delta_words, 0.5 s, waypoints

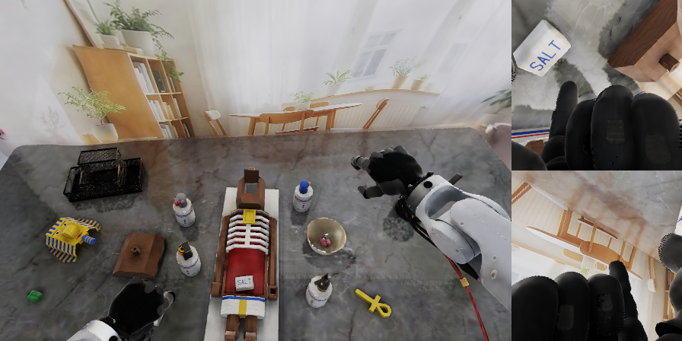R 251 546 452, -41 86 32, 6 37 -93, 40, tips -22 -125 218, -7 -168 203, -6 -114 116, 1 -118 100, 4 -112 83. L -223 679 189, 0 100 0, 22 0 97, 47, tips -27 137 200, -17 192 193, -14 134 98, -5 130 90, 3 129 80. Camera 714, 0 75 66, 100 0 0

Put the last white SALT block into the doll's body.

R right 0 tipaway 0 open 2t501500500i500500500m500500500 L down 21 tipaway 0 close 15t509508497i508488496m500500500l500500500
